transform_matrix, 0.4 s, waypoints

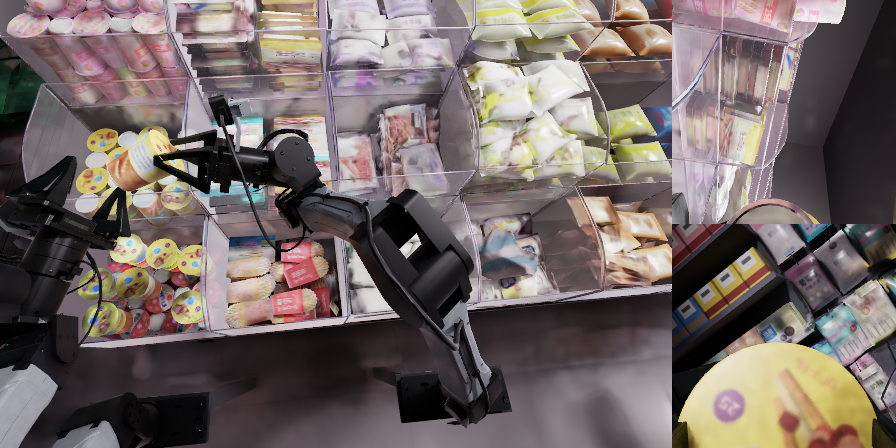R 379 173 316, 2 95 32, 81 17 -56, 66. L 345 282 302, 97 -23 2, 3 21 98, 81. Camera 83 -38 705, 39 -7 -92, -8 -100 4
right matrix: 0.588 0.809 0.020 0.379 -0.267 0.171 0.948 0.173 0.764 -0.562 0.317 0.316; gripper: 0.066
left matrix: 0.232 0.027 0.972 0.345 0.949 0.213 -0.232 0.282 -0.214 0.977 0.024 0.302; gripper: 0.081

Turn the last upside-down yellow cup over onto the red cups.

right matrix: 0.512 0.859 -0.023 0.342 -0.101 0.087 0.991 0.190 0.853 -0.505 0.131 0.298; gripper: 0.052
left matrix: 0.373 0.102 0.922 0.326 0.928 -0.068 -0.367 0.302 0.025 0.992 -0.120 0.316
